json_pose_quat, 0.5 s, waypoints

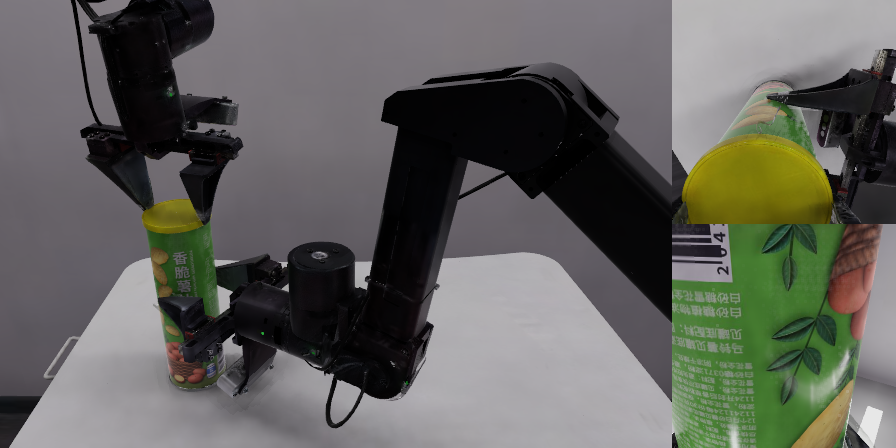R 302 177 121, 53 85 -2, -85 53 -1, 65. L 303 183 220, 13 -6 -99, -39 -92 1, 70. Camera -227 28 447, 91 -2 -42, -3 -100 0
{"right": {"position": [0.302, 0.177, 0.121], "rotation": [0.613, -0.348, 0.626, 0.335], "gripper": 0.065}, "left": {"position": [0.303, 0.183, 0.220], "rotation": [0.018, 0.978, -0.197, 0.072], "gripper": 0.070}}

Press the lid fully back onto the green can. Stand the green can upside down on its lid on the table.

{"right": {"position": [0.303, 0.177, 0.121], "gripper": 0.025}, "left": {"position": [0.298, 0.186, 0.192], "rotation": [0.012, 0.978, -0.197, 0.063], "gripper": 0.030}}
